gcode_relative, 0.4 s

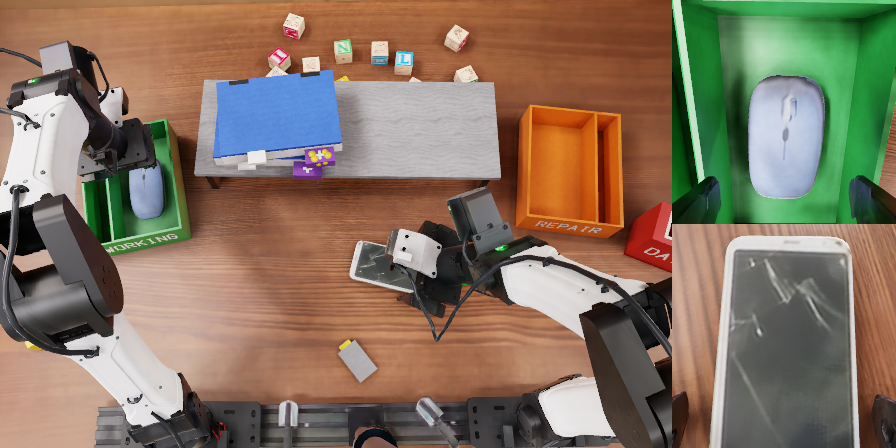R 229 -81 15, 12 54 -83, 97 -24 -2, 90. L 392 359 91, 13 0 -99, 20 -98 2, 67. Camera 24 27 902, 31 1 -95, -2 -100 -2

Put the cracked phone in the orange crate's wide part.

T1 G91 G1 X-0.3 Y-0.3 Z-0.2 A0.0 B0.0 C0.0 S89.6
T2 G91 G1 X0.0 Y0.0 Z0.0 A0.0 B0.0 C0.0 S66.9
